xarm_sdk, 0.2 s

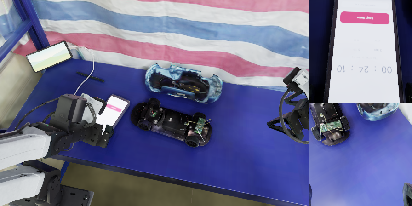R 279 -241 197, 31 55 -78, 86 -50 -2, 98. L 237 261 17, 62 -15 -77, -21 -98 2, 98. Camera -121 9 698, 58 11 -81, 20 -98 1
right.set_servo_cartesian([279.5, -241.4, 197.2, -178.7, -39.1, 58.9])
right.set_gripper_position(846)
left.set_servo_cartesian([236.8, 260.9, 17.2, 178.4, -39.7, -11.0])
left.set_gripper_position(846)

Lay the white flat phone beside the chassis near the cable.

right.set_servo_cartesian([279.7, -241.4, 197.4, -178.7, -39.1, 58.9])
right.set_gripper_position(849)
left.set_servo_cartesian([232.8, 268.8, 10.1, 180.1, -38.4, -10.4])
left.set_gripper_position(848)
